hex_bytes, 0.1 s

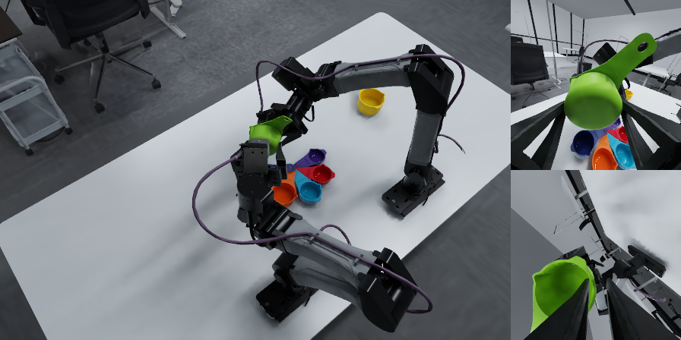R 52 832 621, -52 22 -82, 52 85 -11, 22. L 26 794 583, 15 1 99, 98 -15 -15, 73. Camera 1059, 1 84 55, 100 -1 0

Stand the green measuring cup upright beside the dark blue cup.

7FC800805800800800D31800800800800800800376
